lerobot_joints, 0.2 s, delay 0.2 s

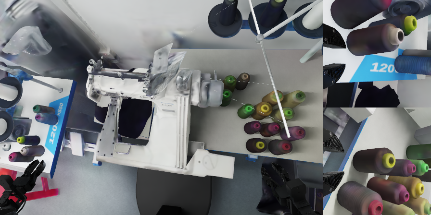R joints 51 -26 -40 -111 -16 18 47, 230 -488 81, 63 25 -73, 37 -93 0, 36. L joints 51 45 26 -69 47 -10 -32, 182 659 25, 75 2 -67, 2 -100 0, 29. Camera 296 -195 1051, 19 18 -97, 5 -98 -17
{"right_j1.pos": 50.8, "right_j2.pos": -26.3, "right_j3.pos": -40.2, "right_j4.pos": -110.6, "right_j5.pos": -16.0, "right_j6.pos": 18.4, "right_j7.pos": 46.5, "right_grip.pos": 34, "left_j1.pos": 50.9, "left_j2.pos": 44.7, "left_j3.pos": 25.9, "left_j4.pos": -69.0, "left_j5.pos": 47.4, "left_j6.pos": -9.9, "left_j7.pos": -32.2, "left_grip.pos": 27}

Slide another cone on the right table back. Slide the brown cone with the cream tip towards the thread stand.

{"right_j1.pos": 32.4, "right_j2.pos": -38.3, "right_j3.pos": -32.3, "right_j4.pos": -71.4, "right_j5.pos": -14.4, "right_j6.pos": -5.0, "right_j7.pos": 58.2, "right_grip.pos": 33, "left_j1.pos": 42.8, "left_j2.pos": 47.7, "left_j3.pos": 23.2, "left_j4.pos": -56.3, "left_j5.pos": 46.2, "left_j6.pos": -12.2, "left_j7.pos": -39.7, "left_grip.pos": 27}
